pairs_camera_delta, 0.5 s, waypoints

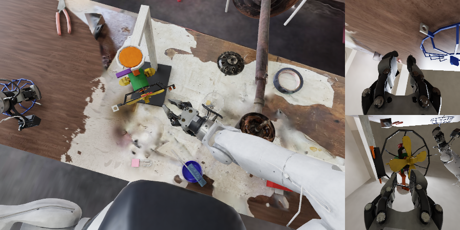R -19 -37 678, -78 -53 33, -62 75 -23, 28. L -570 -93 805, 13 -30 95, -96 20 19, 19. Camera 833, 0 -27 -96

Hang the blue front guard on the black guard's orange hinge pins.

R: position x=+0 y=+0 z=+0 | L: position x=-118 y=+70 z=-8 rotation rx=+4.5 ry=-13.5 rz=-4.0 grip=-1
